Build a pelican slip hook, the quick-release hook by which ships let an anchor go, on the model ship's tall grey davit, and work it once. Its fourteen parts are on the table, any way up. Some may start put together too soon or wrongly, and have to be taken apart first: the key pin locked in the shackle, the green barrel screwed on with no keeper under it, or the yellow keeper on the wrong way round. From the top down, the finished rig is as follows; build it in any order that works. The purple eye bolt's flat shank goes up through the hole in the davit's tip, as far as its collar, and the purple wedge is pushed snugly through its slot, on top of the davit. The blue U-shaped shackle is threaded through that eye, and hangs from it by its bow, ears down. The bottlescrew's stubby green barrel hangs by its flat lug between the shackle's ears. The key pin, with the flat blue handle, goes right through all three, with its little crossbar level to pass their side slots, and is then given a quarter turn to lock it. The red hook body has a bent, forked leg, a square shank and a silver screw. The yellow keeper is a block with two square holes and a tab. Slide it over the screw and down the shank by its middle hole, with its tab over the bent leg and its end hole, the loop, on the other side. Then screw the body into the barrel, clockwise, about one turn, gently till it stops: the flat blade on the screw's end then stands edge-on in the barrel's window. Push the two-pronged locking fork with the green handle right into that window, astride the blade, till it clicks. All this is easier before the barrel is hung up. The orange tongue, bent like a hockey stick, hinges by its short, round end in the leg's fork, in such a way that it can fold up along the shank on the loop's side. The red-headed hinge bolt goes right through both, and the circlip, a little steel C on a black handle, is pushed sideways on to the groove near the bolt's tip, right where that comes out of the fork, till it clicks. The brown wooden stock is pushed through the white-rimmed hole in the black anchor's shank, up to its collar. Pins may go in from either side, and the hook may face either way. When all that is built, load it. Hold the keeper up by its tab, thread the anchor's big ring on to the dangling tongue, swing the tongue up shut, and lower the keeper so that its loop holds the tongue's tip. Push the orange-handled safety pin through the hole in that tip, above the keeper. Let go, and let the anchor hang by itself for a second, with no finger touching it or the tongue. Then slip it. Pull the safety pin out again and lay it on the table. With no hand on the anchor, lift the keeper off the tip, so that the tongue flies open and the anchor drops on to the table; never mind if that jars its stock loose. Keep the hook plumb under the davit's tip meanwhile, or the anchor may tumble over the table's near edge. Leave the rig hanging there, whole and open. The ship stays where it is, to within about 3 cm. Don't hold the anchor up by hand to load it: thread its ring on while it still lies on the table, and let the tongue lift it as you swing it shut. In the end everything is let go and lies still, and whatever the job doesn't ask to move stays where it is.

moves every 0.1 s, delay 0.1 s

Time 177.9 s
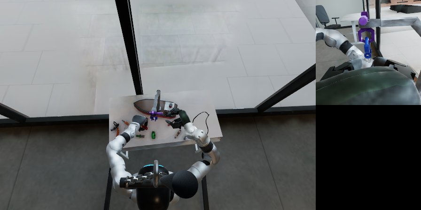C565 R510697326402519507509508599020e563700279 L479762334536589473547508588016e444707291

L546482493
L543489494
L540493498
L542497498
L540499498501499498490
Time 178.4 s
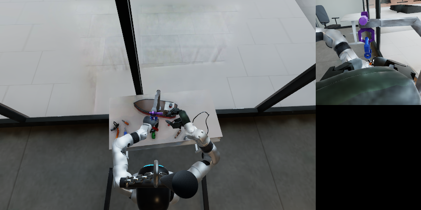C565 R510697326402519507509508599020e563700279 L498759329537588471548509587016e453706293

L531505501502498498490
L524510503502498498490
L517512504502498498490
L515511502
L509507503
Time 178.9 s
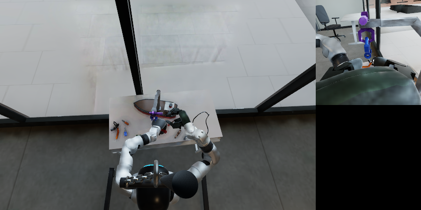C565 R510697326402519507509508599020e563700279 L509764328538588472545508589016e464711292

L505507503
L503507502
L502508501
L503507501
L502506501
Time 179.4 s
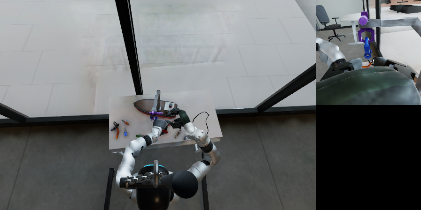C565 R510697326402519507509508599020e563700279 L510768329539588473545508589016e467713291

L503506501
L502505501
L501503501
L502500500
L502499500
